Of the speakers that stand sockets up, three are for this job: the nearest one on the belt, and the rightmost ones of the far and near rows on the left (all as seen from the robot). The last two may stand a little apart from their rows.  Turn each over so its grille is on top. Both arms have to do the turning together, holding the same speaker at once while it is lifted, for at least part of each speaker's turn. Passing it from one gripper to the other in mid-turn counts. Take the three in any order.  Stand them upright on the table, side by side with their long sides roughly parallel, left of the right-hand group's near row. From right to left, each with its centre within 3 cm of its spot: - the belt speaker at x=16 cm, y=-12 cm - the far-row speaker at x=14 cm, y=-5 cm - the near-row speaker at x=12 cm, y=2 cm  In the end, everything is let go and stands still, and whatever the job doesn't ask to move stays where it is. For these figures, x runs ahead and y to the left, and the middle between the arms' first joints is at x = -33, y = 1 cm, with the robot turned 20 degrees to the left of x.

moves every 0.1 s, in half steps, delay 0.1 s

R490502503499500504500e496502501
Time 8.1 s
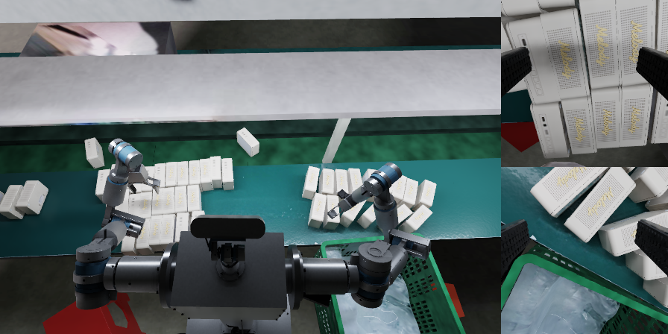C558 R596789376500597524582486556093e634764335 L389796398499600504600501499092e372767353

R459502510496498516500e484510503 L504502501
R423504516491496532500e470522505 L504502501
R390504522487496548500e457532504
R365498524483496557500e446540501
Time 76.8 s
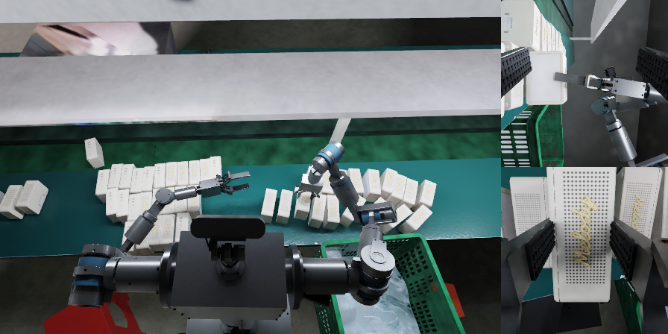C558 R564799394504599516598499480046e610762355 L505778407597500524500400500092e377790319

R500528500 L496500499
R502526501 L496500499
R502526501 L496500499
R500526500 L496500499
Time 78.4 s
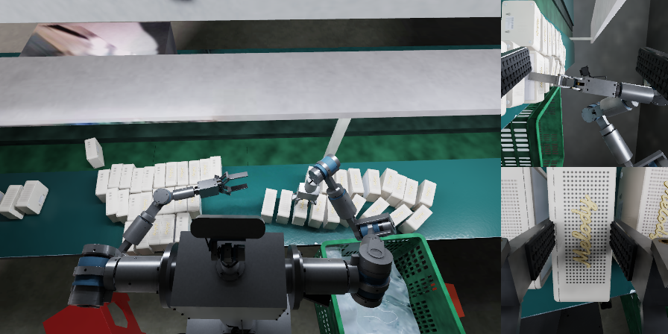C558 R563815393504599516598499480046e611772345 L504778406597500524500400500092e376790319

R501508502e493510492
R500508500e491510492
R500506500
R502506499
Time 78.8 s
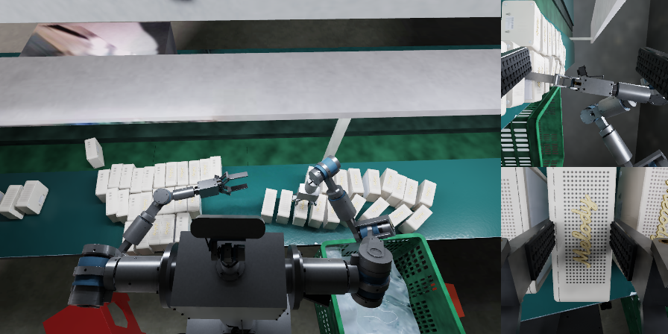C558 R564816393504599516598499480046e610773344 L504778406597500524500400500092e376790319

R502506501
R501504502
R500504500
R500506500
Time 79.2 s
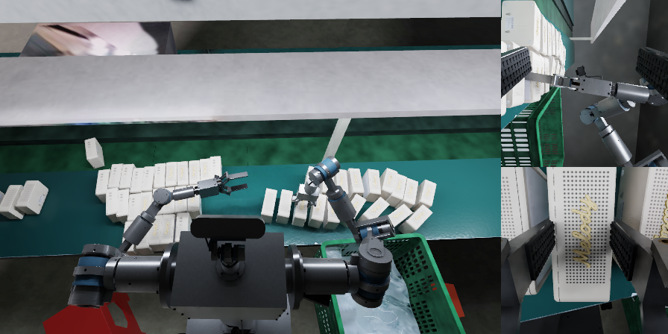C558 R564817393504599516598499480046e610773343 L504778406597500524500400500092e376790319

R502506501
R502504501
R500504500
R500504500
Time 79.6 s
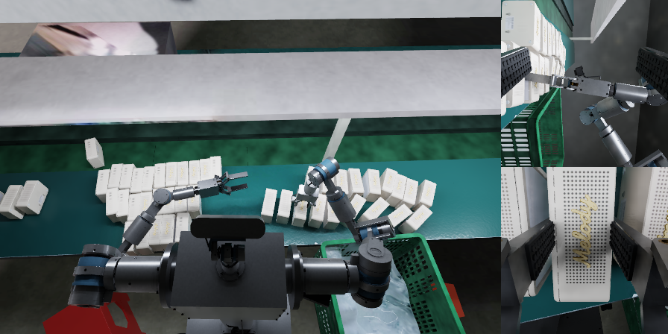C558 R563818393504599516598499480046e610774343 L504778406597500524500400500092e376790319

R502504501
R502506501 Le492496507
R500506500 Le492496507
R500504500
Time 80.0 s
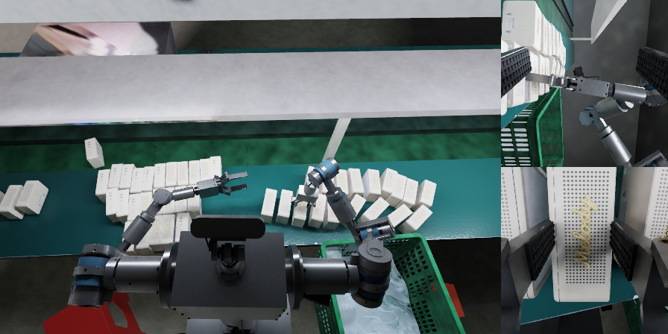C558 R563819393504599516598499480046e611774342 L503778406597500525500400500092e375790319

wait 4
R501502502
R500504500
R502504499
R500500500
R500500500
hold
hold
R500500500500500500517
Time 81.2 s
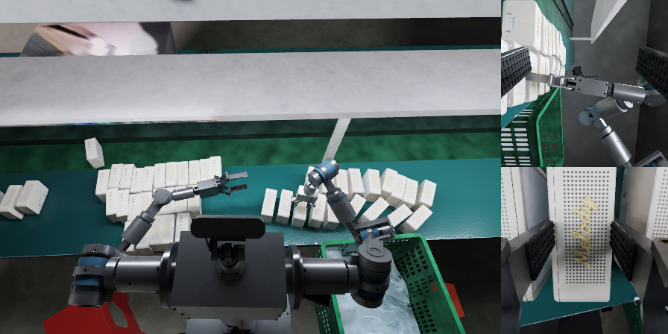C558 R563820394504599517598499480046e611774342 L503778406597500525500400501092e374790319

R500500500500500500517
R500500500500500500516
R500500500500500500505
hold
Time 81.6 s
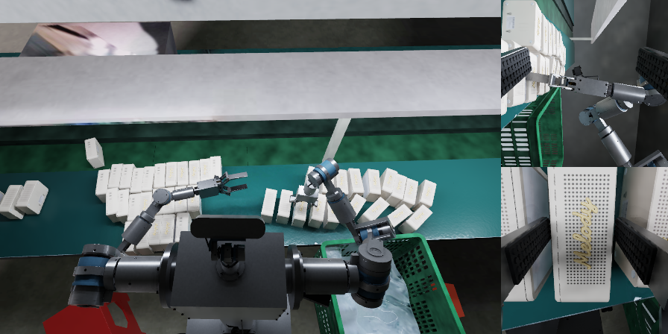C558 R563820394504599517598499480061e611774342 L503778406597500525500400501092e374790319

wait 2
R500472500
R500444500
R501428502500500500532
R500422500500500500532
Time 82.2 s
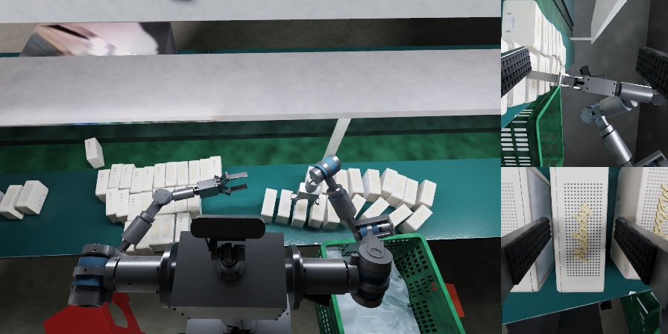C558 R564813394504599517598499480066e609772346 L503778406597500525500400501092e374790319

R498432501500500500521
R499444502500500500506
R501470502
R500494500
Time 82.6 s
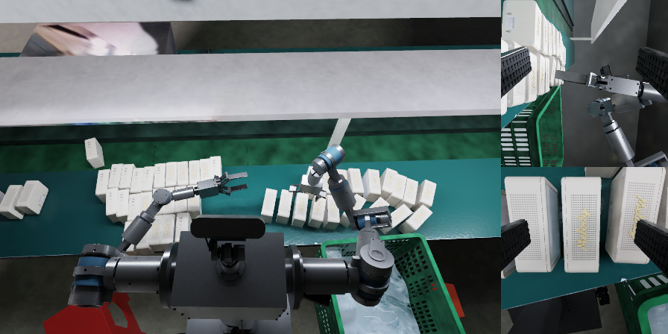C558 R564799394504598517598499480092e606765353 L503778406597500525500400501092e374790319

hold
hold
hold
hold
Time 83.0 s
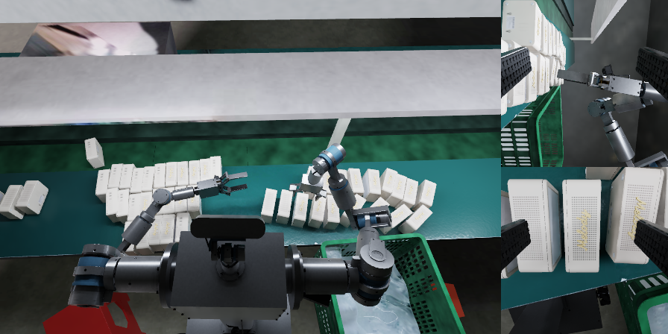C558 R564799394504598517598500480092e606765354 L503778406597500525500400501092e374790319

hold
hold
hold
hold
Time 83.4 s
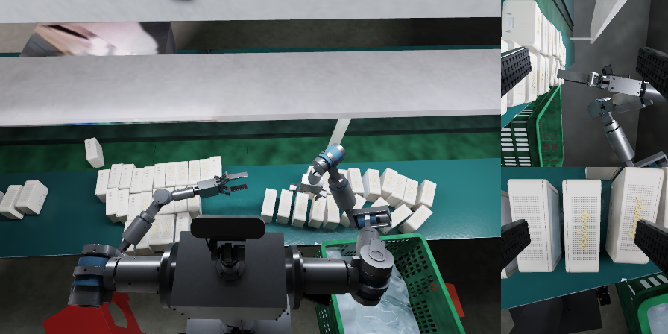C558 R564799394504598517598500480092e606765354 L503778406597500525500400501092e374790319

hold
hold
hold
hold
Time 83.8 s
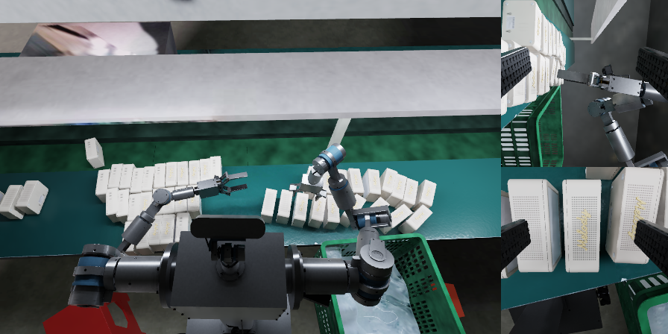C558 R564799394504598517598500480092e606765354 L503778406597500525500400501092e374790319

done
